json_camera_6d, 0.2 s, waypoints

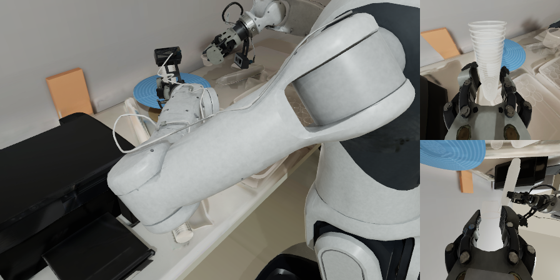R -7 -272 1012, -80 60 7, 35 55 -76, 41. L -121 -165 941, -35 -36 87, 93 -21 29, 44. Camera 664, 0 -80 -59
{"right": {"position": [-0.007, -0.272, 1.012], "rotation": [0.486, 0.582, 0.651, 0.350, 0.553, -0.756], "gripper": 0.041}, "left": {"position": [-0.121, -0.165, 0.941], "rotation": [-0.082, -0.907, -0.412, 0.934, -0.214, 0.286], "gripper": 0.044}}

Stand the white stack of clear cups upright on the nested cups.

{"right": {"position": [-0.008, -0.273, 1.010], "rotation": [0.478, 0.583, 0.657, 0.357, 0.554, -0.752], "gripper": 0.034}, "left": {"position": [-0.129, -0.172, 0.960], "rotation": [-0.057, -0.873, -0.484, 0.934, -0.218, 0.283], "gripper": 0.030}}
